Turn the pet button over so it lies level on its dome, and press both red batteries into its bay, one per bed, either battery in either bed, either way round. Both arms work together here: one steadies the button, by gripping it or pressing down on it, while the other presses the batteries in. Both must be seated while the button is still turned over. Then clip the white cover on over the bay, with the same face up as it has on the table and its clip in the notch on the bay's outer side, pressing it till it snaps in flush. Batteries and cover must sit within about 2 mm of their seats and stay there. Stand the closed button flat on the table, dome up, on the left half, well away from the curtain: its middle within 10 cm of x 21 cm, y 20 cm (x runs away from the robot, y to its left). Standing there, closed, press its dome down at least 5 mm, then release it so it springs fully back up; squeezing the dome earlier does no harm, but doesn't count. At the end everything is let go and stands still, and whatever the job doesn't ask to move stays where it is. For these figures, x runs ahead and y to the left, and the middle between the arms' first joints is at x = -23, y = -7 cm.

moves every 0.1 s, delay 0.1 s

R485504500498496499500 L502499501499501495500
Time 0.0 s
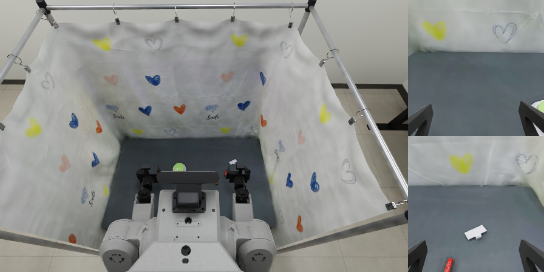C559 R557811384499536593600501501089e551801225 L431812383498537593600499503089e441800225

R468507502496492499500 L504499501498501490500
R459509502496490498500 L504498501498501488500
R474504503498494499500 L504498501500501493500e495501502
R477505503497494499500 L504500502499501493500e492501502
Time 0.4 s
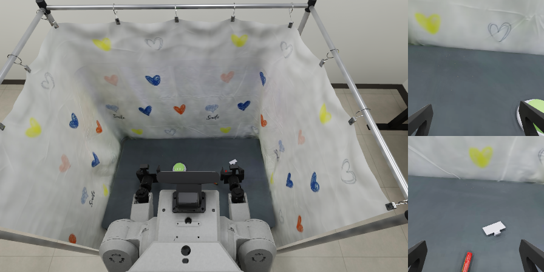C559 R544814383490541591599500511089e553801226 L432812383505539592599485501089e442801226

R470507502496492498500 L504502501498502491500
R461508502496490498500 L505503501497502488500
R474505503497494499500 L502502501499500493500
R478505503497495498500 L503501501499501493500e494501502
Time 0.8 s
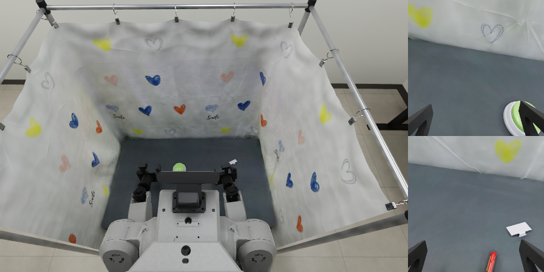C559 R533817384482546587598498521089e555802229 L434811384512539591596472499089e441801227

R470507502497493498500 L504502501498502490500e491501502
R460509502496490498500 L505502501497502489500
R474505503497493499500 L501502501498501494500
R479504504498494498500 L503501501499501493500
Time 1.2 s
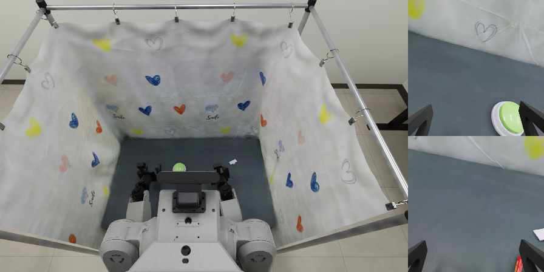C559 R521820383474550583595498531089e556803232 L435811384518540590593463498089e440802228

R472506503497493498500 L505502500498501490500e493501502
R461509502496491498500 L504503501497501488500e491501503
R474504503497494499500 L502502501498501494500
R477504503498494499500 L502502501498501494500
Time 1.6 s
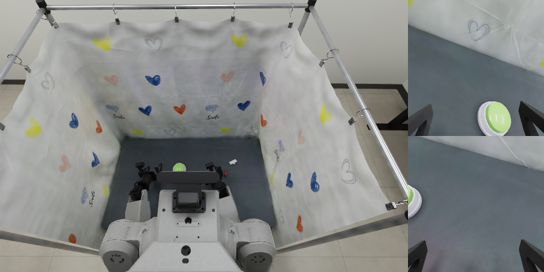C559 R511822384468555577592498540089e557805238 L437811384526539589586449497089e440803230

R470506503497493498500 L504502501498502490500
R461509502495491498500 L505501501498502488500e491501503
R474504503497494499500 L503502501498500493500e484500500
R478502505498494499500 L503502500498501494500
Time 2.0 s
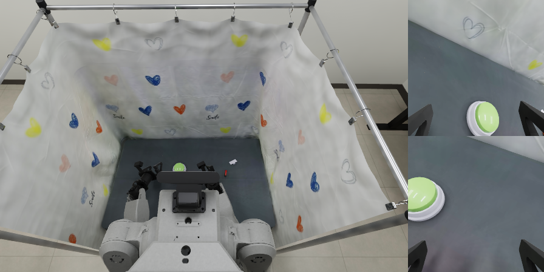C559 R499825384462559571588498548089e557807244 L439810385532536587578438497089e439803231

R471505503497493498500 L502502501498502492500
R460509501496491498500 L506502501497502488500
R474503503498494499500 L503502502498501493500e487500501
R477503504498494499500 L504501501499501492500e481499500
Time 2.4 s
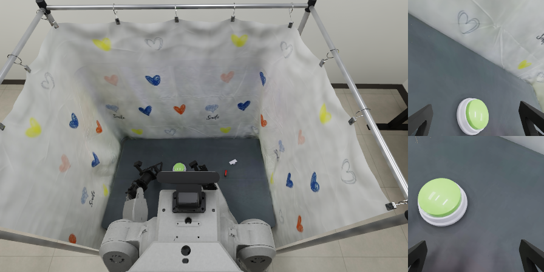C559 R488828383457563564583499556089e556808250 L440810385538534586570429497089e437803232

R472506503497493498500 L503502500498502492500
R466507502496492498500e489504522 L500504501497501492500
R474503504498494499500e488503517 L504504501498501493500e489499501
R482504508 L505501501499501492500e483499500
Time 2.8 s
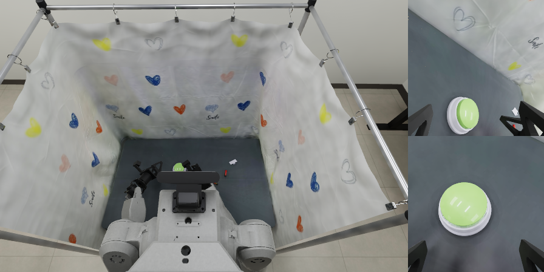C559 R479830384452567558578501563089e554809256 L442810385544531585561421497089e434803233

R488508510 L503502500498501493500
R490509509 L499504500498501495500
R492507508 L503504500498501495500e485498500
R492504507 L503502500499501495500e479497499
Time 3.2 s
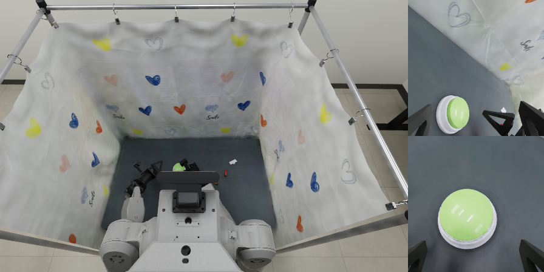C559 R476834387453567557577501563089e551810260 L444809386549527583552415497089e429803233

R492503506 L501502500499501497500
R493503505e489500502 L497504500498500499500
R494502504e490500500 L503503501497501492500e489499501
R494500501 L508501500497502485500e487499503
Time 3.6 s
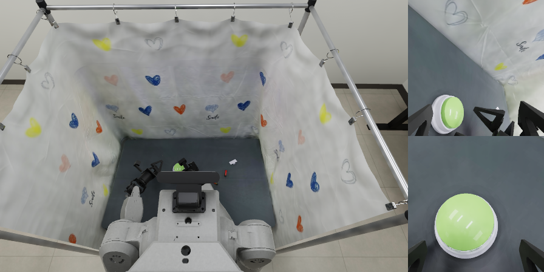C559 R474835389452567557577501564089e549810261 L445809386552523582543410498089e425803234

R497499501 L505504501498502490500
L499505501
L499503500e493499500
L499502500e494499500
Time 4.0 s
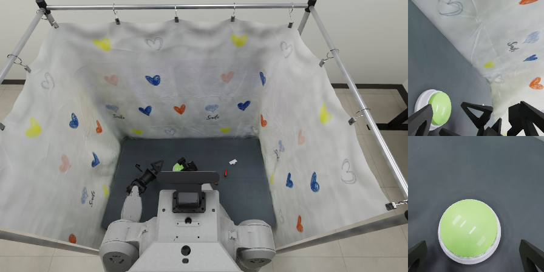C559 R474835389452567557577501564089e547810261 L445809386554521581539408498089e423803234

L499502500
hold
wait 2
R493502505
R488503510
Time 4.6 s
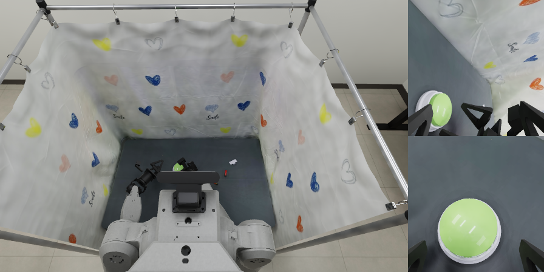C559 R474837389453567557577501564089e546810262 L445810386554521581539408498089e422802234

R487502512
R485498511
R489498509
R493500506
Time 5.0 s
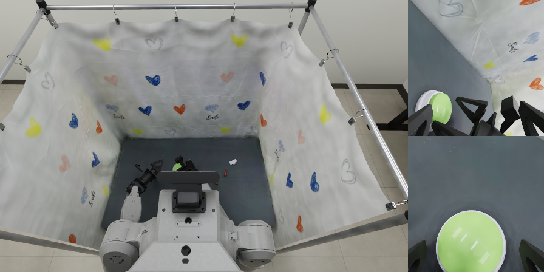C559 R469837393452567557577501564089e544810265 L445810386554521581539408498089e422802234

R496502503
R499504501
R500506500
R500507500
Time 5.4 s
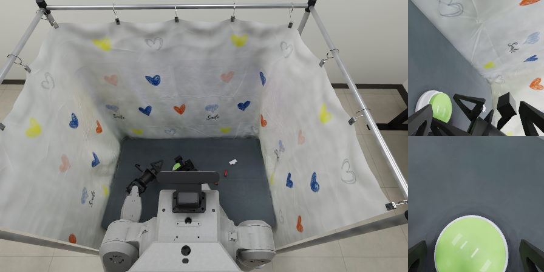C559 R469839394452567557577501564089e543810266 L445810386554521581539408498089e422802234

R500505500
R500502500
hold
hold
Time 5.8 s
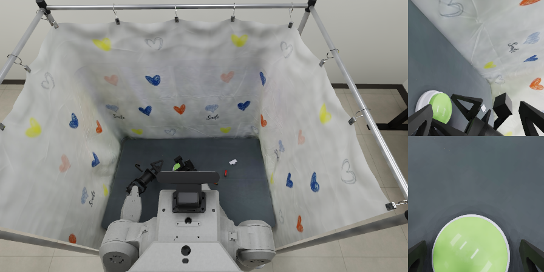C559 R469840394452567557577500564089e543810266 L445810386554521581539408498089e422802234

hold
R500500500500501500460
R500500500500501500460
R500499500500500500460
R500500500500500500460
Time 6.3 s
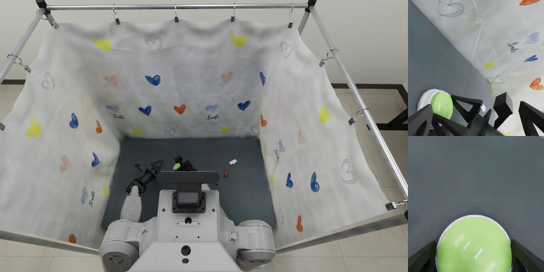C559 R469839394453567558577500563071e543810266 L445810386554521581539408498089e422802234

R500500500500500500460
R500500499500500500460
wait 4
R499485500 L502499500499501497500
R497470501501498500490 L505498501499501493500
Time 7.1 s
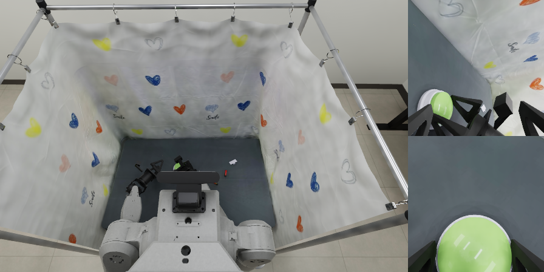C559 R469838393453568557577500563071e543810266 L446810386555520581536407499089e421802234

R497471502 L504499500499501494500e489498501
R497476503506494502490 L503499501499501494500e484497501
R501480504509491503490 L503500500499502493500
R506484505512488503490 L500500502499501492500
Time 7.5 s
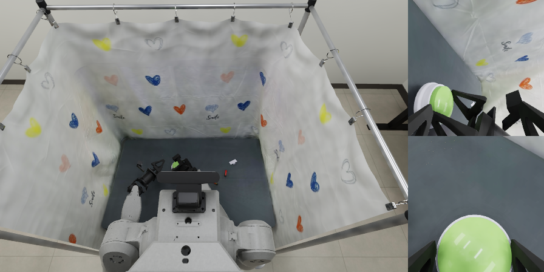C559 R466829393447562557572499569071e547810268 L447809386558517580528404500089e419802235

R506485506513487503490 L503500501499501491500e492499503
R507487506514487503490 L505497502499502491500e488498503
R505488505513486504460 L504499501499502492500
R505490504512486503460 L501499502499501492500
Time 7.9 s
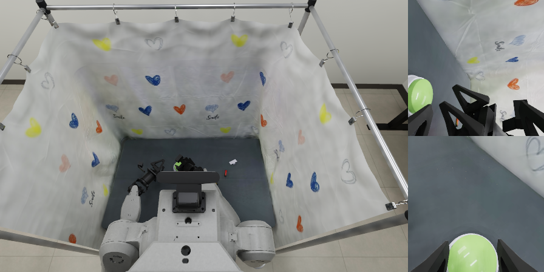C559 R468823395432548556558488580027e560810272 L449809387561511578516401501089e416802236

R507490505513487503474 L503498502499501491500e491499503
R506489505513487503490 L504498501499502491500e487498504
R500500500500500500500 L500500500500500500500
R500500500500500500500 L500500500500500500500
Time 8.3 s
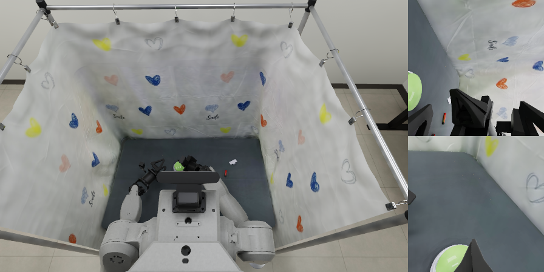C559 R471820397425540553549479585000e568809275 L450809387563506578506400503089e414801237

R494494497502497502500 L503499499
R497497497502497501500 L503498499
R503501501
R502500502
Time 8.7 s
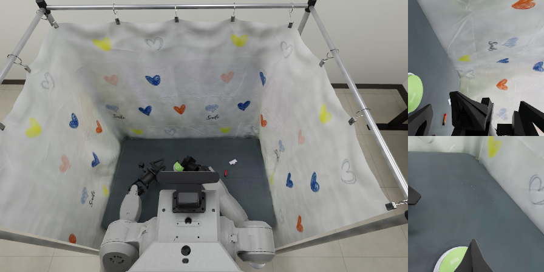C559 R468819395422537551546478586000e568809276 L450809387563505577505400503089e414801237

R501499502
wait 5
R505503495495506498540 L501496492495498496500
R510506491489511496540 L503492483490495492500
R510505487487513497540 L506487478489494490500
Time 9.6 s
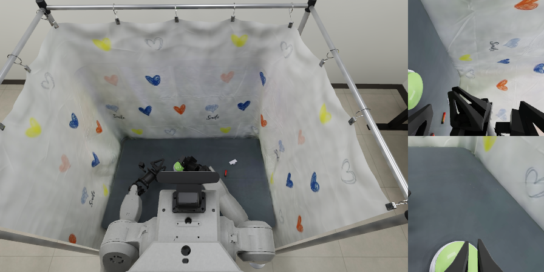C559 R473821396429544555553482583029e567809274 L451806385561507579500400509089e416801234

R505507483487512497540 L507494476487494491500e514491471
R505508483487512497540 L506494478488494491500e513491474
R506507485487512496534 L506493478488494491500
R508507486486513496518 L506492478488495491500
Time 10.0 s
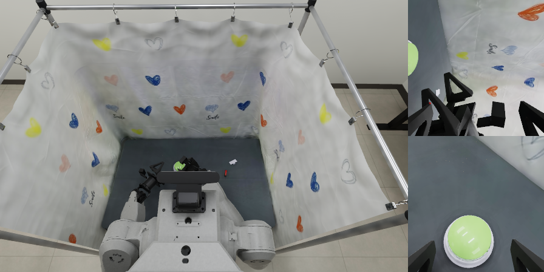C559 R476825390442559557567494574084e560810266 L454804376557514581486404526089e422798224

R507506487487513497507 L505492480488495491500
R502502491492507499500 L502496487493496495500e524496486
R494504498497502500500 L501496492496497497500e526498491
R492506505e485500500 L502498494496497496500
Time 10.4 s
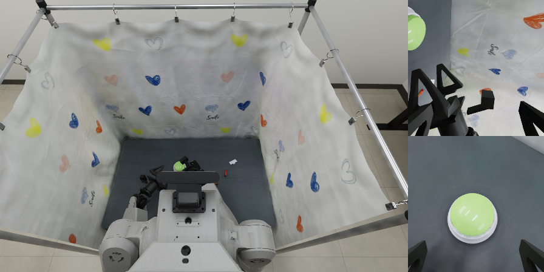C559 R478828387451567555575500566089e552810262 L456802370553519582475410537089e429796217

R492508507e485500501 L502498494496498496500
R490505505 L500496495497498498500
R492504504 L500499495497499499500e518499496
R493504504 L500500495497499498500e520499496
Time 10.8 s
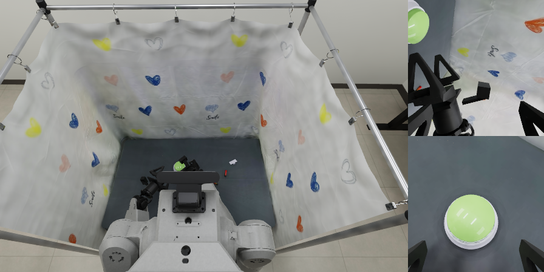C559 R476830389451568555575500566089e549810262 L456801368553521582473412540089e434795216

R493504504 L501498496498498497500
R493504504501499500500 L502498496497498498500
R494502503e489500499 L501499496
R496500502e490500498 L501499498
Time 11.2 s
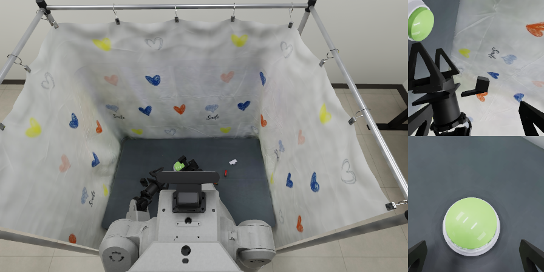C559 R475831391451567556575499567089e548810263 L456800367551522583470414541089e438795215

R495499500
R497500499
hold
R499501499
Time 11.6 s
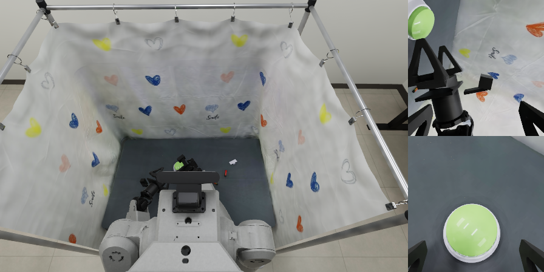C559 R474831391451567556575499567089e545810264 L456800367551522583470414541089e439795214

hold
R494507505
R490511510
R491513512
R490505513
R492502511
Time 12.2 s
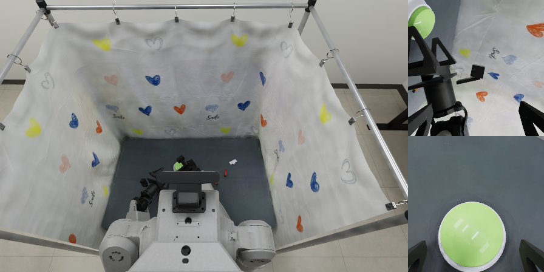C559 R471837394451567555575500567089e543810266 L456800367551522583470414542089e439795214

R493503508
R495502505
R497502503
R499503502
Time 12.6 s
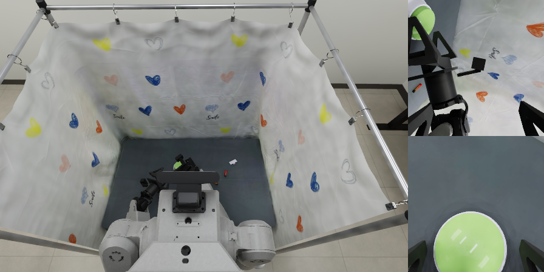C559 R470838396451567555575500567089e542810267 L456800367551522583470414542089e439795214

R500506500
R501507500499500501500
R500504500
hold
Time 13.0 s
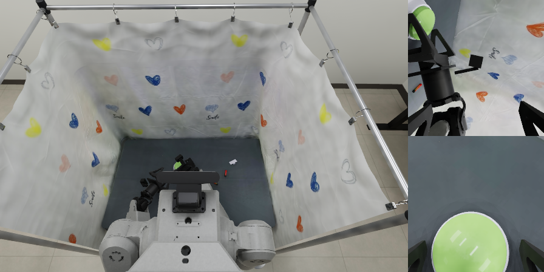C559 R470840396451567555574500567089e542810268 L456800367551522583470414542089e439795214

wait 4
R498495502
R496491502501500500500
R496492502
R498494502
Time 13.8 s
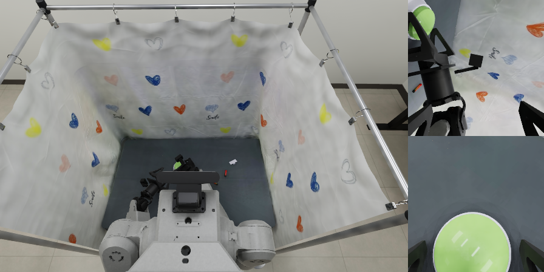C559 R469839396450567555575501567089e541810268 L456800367551522583470414542089e439795214

R499497501
hold
hold
R500499500500500499460
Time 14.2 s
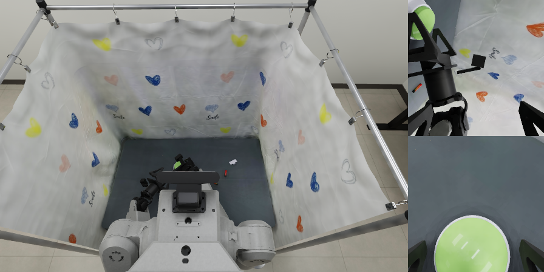C559 R469839396450567555575501567083e541810268 L456800367551522583470414542089e439795214

R500499501500500499460
R500499501501500500460
R501499501501500500460
R500500500500500500460
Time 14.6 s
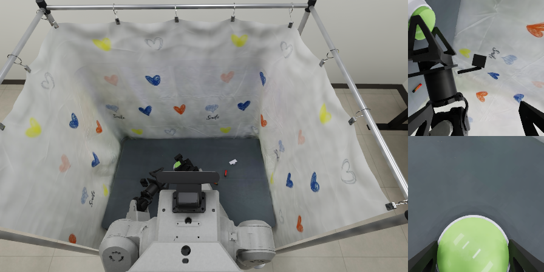C559 R469838396450567555575500567067e541810268 L456800367551522583470414542089e439795214

R501501500500500500460
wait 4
R500487500
R501475500
R502472500504495504490
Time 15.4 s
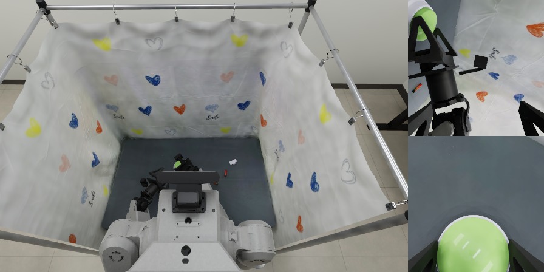C559 R469833396449566555574501567067e544810269 L456800367551522583470414542089e439795214

R502477499507491507490
R507487497509489508490
R508491496510488508490
R507491496510487509490 Le506501501
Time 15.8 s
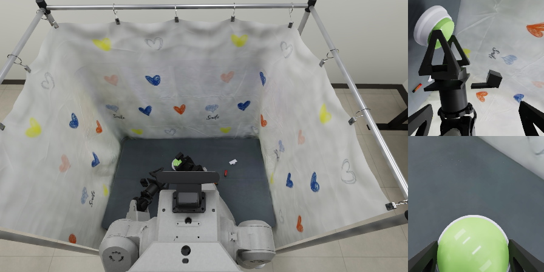C559 R469825395432551553561499579067e552810269 L456800367551522583470414542089e439795214

R506491497510487509490 Le506501501
R506491497510488509490
R506493496510488509490
R505492495510487509490
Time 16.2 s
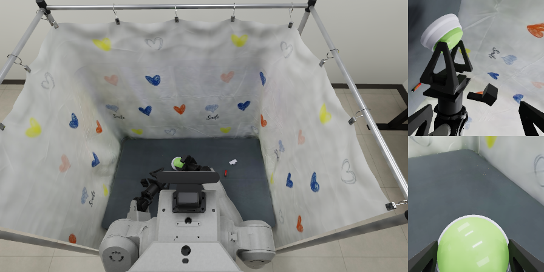C559 R469821393419535547548494587067e560810270 L457800367551522583469415542089e440795214

R506491496510487509490
R506490498510487509490
R506489499510488509490
R506490499510488509490
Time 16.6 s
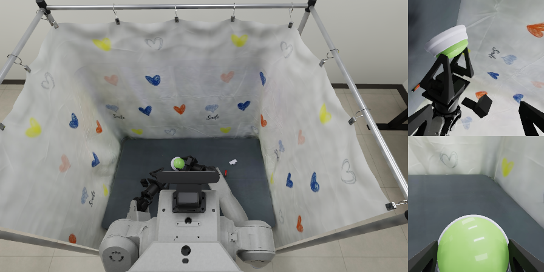C559 R470816390406514532530485594067e566809274 L457800367551522583469415542089e440795214

R506489498510488510490
R505490498510487509490
R504490497510487509490
R503488498510487510490
